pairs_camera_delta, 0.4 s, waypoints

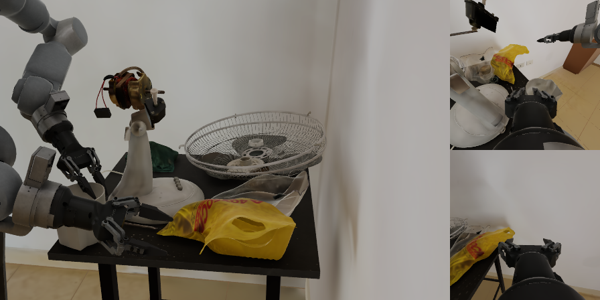R -89 140 817, 96 26 10, 0 37 -93, 102. L -282 97 1119, 59 76 -28, -67 26 -70, 29. Camera 618, 0 -93 -38

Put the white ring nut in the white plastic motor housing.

L: position x=-34 y=-49 z=+12 rotation rx=-1.6 ry=+1.5 rz=-1.7 grip=+1
